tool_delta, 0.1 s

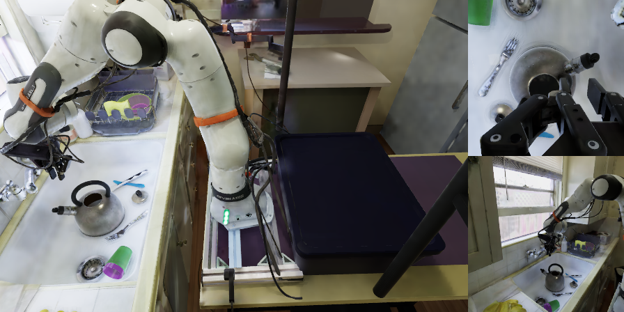R -611 688 670, -8 99 -10, -99 -7 9, 23. Camera 852, 0 67 75, 100 0 0

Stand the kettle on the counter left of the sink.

R480485506495506529505
